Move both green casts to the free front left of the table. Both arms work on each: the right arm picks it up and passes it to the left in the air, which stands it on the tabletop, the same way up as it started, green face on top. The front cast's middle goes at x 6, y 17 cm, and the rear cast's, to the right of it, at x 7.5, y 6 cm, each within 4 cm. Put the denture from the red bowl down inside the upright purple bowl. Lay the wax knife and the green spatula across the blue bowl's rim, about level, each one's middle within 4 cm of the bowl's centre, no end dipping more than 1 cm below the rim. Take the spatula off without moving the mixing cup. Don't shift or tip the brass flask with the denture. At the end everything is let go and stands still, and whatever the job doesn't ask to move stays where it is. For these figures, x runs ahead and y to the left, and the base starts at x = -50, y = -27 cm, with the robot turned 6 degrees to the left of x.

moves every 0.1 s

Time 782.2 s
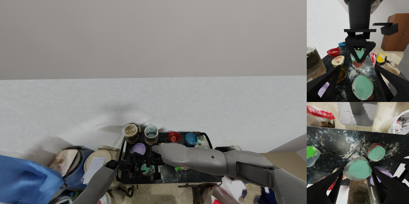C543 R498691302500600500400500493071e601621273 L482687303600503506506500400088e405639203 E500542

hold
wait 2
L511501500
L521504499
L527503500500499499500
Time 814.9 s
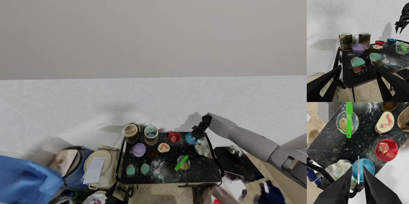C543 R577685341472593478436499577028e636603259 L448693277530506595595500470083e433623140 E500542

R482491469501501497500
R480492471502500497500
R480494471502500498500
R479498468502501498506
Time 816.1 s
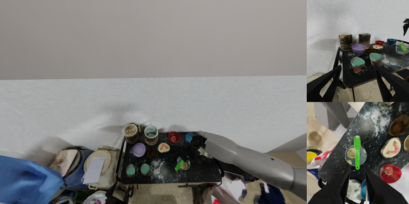C543 R554687310482598488439499579037e641607246 L448693277530506595595500470083e433623140 E500542

R492508490
R494507496
R497509500
R498509500
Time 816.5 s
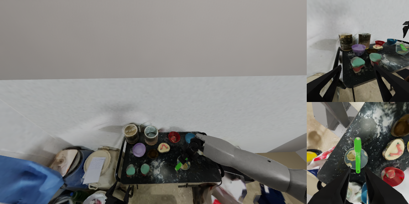C543 R552690309483598488439499579037e640609246 L448693277530506595595500470083e433623140 E500542

R498508499
R498507498
R498506499
R499507498
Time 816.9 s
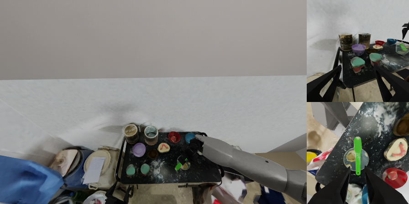C543 R552693309483598488439499579037e639610245 L448693277530506595595500470083e433623140 E500542

R498508498
R498506498
R498503498
R498500499
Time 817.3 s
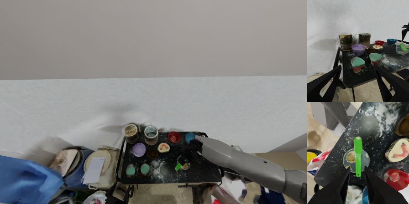C543 R552695309483598488439499579037e638611245 L448693277530506595595500470083e433623140 E500542

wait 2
R497509499
R496517499
R496517497
R497513496
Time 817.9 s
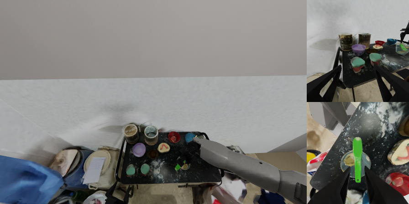C543 R551701308483598488439499579037e636613245 L448693277530506595595500470083e433623140 E500542

R499510499
R500509501
R500508500
R499506499
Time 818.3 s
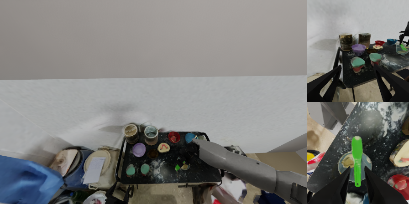C543 R551704308483598488439499579037e635614245 L448693277530506595595500470083e433623140 E500542

R499506499
R499506500
R499506500
R500504499
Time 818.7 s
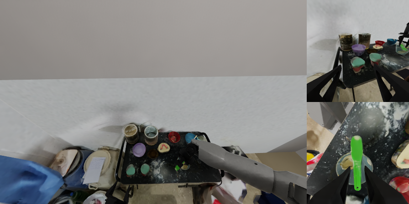C543 R551707308483598488439499579037e634615245 L448693277530506595595500470083e433623140 E500542

R500502499500501500463
R500500499500501500463
R500499500500500500477
R500499500500500500477
R500499500500500500477
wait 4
R502484502
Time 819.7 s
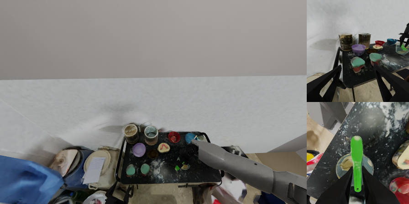C543 R551707308483598488439499579025e634615245 L448693277530506595595500470083e433623140 E500542

R505470505
R512460519
R521457536
R523466543502500499490
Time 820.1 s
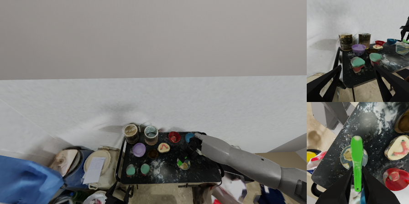C543 R554694315483598487438499579025e637610248 L448693277530506595595500470083e433623140 E500542

R521477539
R520485533
R513491519500499500490
R512494523
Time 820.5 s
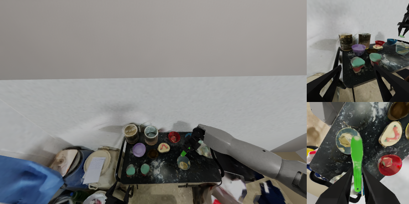C543 R562689326483598488438499578025e637607252 L448693277530506595595500470083e433623140 E500542

R515495529
R518494536500499499490
R512492527
R510493526e492502509
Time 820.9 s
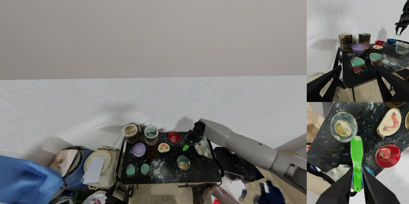C543 R568688337484598488437500578025e635607257 L448693277530506595595500470083e433623140 E500542

R512496529e489503511
R515500533
R511500521
R511499523500499500490
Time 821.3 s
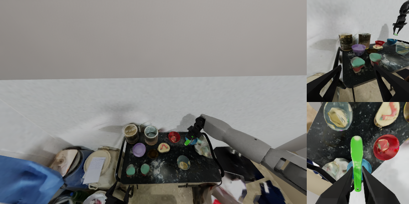C543 R573689346484598487437500577025e631608261 L448693277530506595595500470083e433623140 E500542

R512499528
R513500530501499500490
R509498524
R505504515
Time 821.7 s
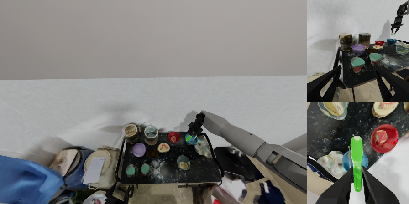C543 R578690355484598487436499576025e627608266 L448693277530506595595500470083e433623140 E500542

R502509509
R501510505
R500509503
R500504503
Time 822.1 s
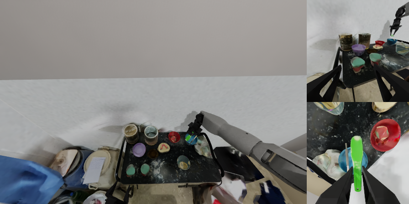C543 R579694357484598488436499577025e625609267 L448693277530506595595500470083e433623140 E500542

R500503502
R500504501
R500506501
R499506500
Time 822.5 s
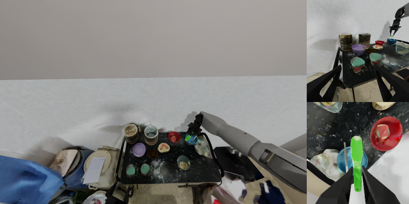C543 R579696358484598488436499577025e624609268 L448693277530506595595500470083e433623140 E500542

R499505500
R499502500
hold
hold
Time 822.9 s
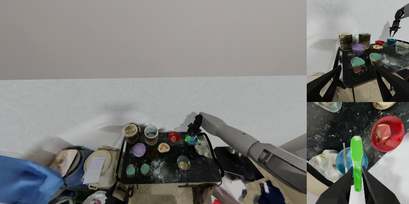C543 R579697358484598488436499576025e623610268 L448693277530506595595500470083e433623140 E500542

hold
R500505501500499500490
R500510502
R500511501500498500490
R498506501
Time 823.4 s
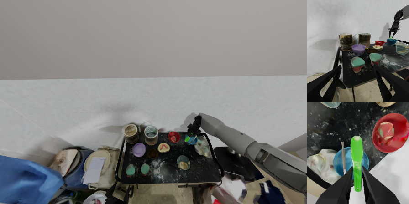C543 R579701358484598488434499575025e621611268 L448693277530506595595500470083e433623140 E500542

R499505501
R500505501
R501506500
R500507499
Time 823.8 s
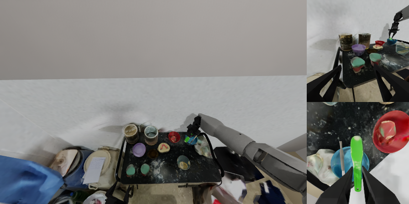C543 R579702359484598488434499575025e620611269 L448693277530506595595500470083e433623140 E500542

R500507499
R499505499499500500517
R499501499499500500517
R499499500500500500515
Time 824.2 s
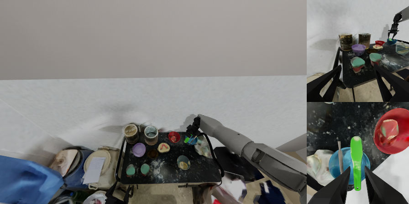C543 R579705359484598487434499575038e619612269 L448693277530506595595500470083e433623140 E500542

hold
hold
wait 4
R501485500
R501471501
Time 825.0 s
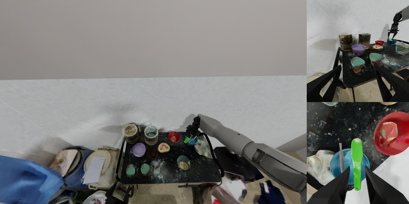C543 R578702357484598486433500574040e620612269 L448693277530506595595500470083e433623140 E500542

R487464502502497498505
R475464503505494497505
R464474503505492497509
R458486501504492498507
